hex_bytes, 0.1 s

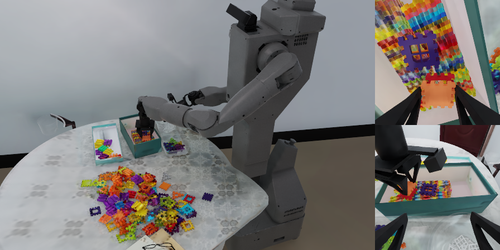R -140 1168 1801, -88 37 -31, -33 0 94, 89. L -228 1224 1681, 1 100 5, 100 -1 2, 47. Camera 1309, 0 56 83, 100 0 0

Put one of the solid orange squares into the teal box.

8008008008008008000248018008267F88057FC994
